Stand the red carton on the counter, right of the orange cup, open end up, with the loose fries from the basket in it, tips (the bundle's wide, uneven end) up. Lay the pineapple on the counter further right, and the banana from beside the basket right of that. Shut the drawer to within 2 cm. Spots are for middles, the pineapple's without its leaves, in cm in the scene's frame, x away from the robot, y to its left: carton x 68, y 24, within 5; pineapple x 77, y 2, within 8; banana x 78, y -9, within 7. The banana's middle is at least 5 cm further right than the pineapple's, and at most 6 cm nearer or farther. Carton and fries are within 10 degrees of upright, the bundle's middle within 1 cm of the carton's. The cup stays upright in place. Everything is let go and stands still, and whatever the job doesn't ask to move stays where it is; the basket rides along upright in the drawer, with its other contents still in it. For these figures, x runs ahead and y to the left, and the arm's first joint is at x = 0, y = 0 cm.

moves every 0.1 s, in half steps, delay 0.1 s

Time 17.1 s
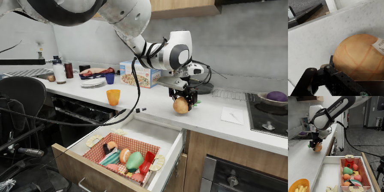C521 R550586419513598512435500576076e463485327

R507510516498492501490
R508510518498492501490
R508508518498492501490
R507504516498492501490
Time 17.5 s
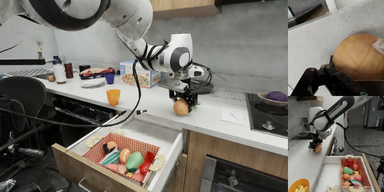C521 R550588419513598512434499575076e464486328

R505500515498492501490
R504498514498494501490
R501496513498494501490
R501498513498494501490
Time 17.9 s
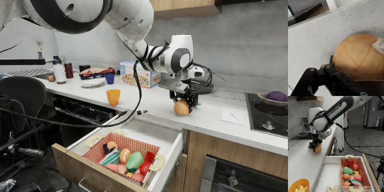C521 R551589420513598512434499575076e465487328

R501498513498494501490
R501498513498494501490
R501498513498494501490
R501496513498494501490
R500498509498494501490
R499498507
R499498503
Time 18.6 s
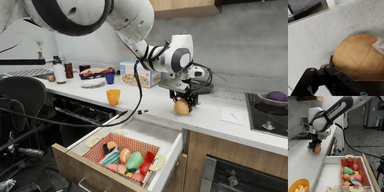C521 R551588421513598513433499574076e465488329

hold
hold
hold
hold
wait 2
